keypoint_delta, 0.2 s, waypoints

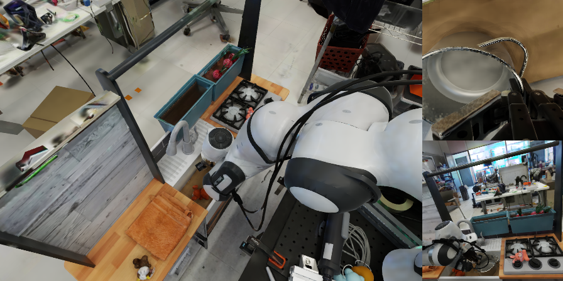R -11 892 462, -11 96 26, -79 7 -60, 8. Camera 841, 0 84 54, 100 0 0

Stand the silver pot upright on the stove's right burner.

R511489493493501495506499504
